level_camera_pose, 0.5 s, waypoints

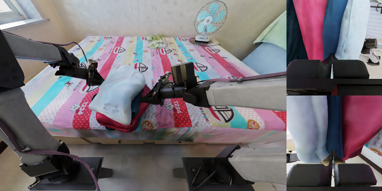R -2 322 259, -83 46 31, 44 89 -14, 0. L -207 318 375, 87 44 21, 44 -90 5, 0. Camera 468, 0 75 66, 100 0 0
R500581315417546531544589486000 L448580344587544521544410505000

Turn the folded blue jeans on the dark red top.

R501581315416546530544589487000 L448580343588545518544410508000
